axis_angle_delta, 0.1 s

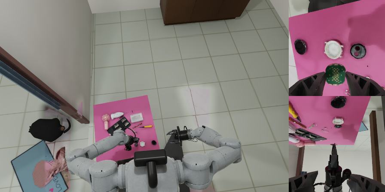R 230 -168 196, 0 91 -42, -100 1 1, 44. L 235 88 97, 1 -42 -91, 0 91 -42, 25. Camera 23 14 1504, 40 -2 -92, -8 -100 -2

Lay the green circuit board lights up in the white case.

right position: 0.1 -0.9 1.0; rotation: 0.52 -0.85 -0.03 0.4; gripper: 4.4
left position: 0.0 0.0 0.0; gripper: 1.9
